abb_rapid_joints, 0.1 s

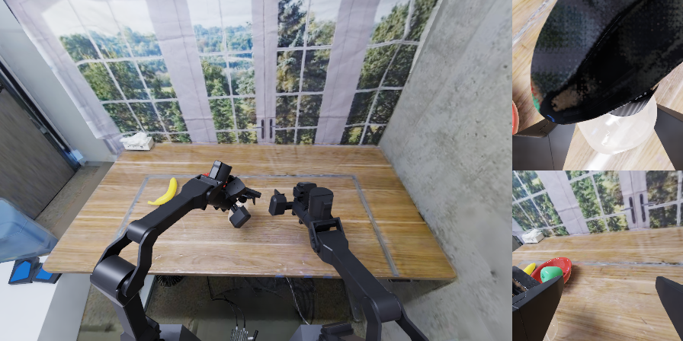R joints 9 74 43 15 -12 11, 403 -146 230, 89 36 -27, 30 -92 -25, 78. L joints -25 105 85 -38 13 27, 405 22 143, 38 -42 -83, -81 -58 -8, 57. Camera -64 -42 797, 71 0 -71, 0 -100 0
T_ROB_R: MoveAbsJ [9.4,73.6,42.8,14.7,-12.2,11.2], vmax, fine, tool0;
T_ROB_R: g_MoveTo 78.5;
T_ROB_L: MoveAbsJ [-24.8,105.0,84.8,-37.9,12.9,27.4], vmax, fine, tool0;
T_ROB_L: g_MoveTo 56.8;

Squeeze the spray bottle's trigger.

T_ROB_R: MoveAbsJ [12.4,90.0,36.1,48.4,-18.3,16.5], vmax, fine, tool0;
T_ROB_R: g_MoveTo 77.7;
T_ROB_L: MoveAbsJ [-17.4,116.3,105.7,-54.6,18.8,39.1], vmax, fine, tool0;
T_ROB_L: g_MoveTo 15.7;
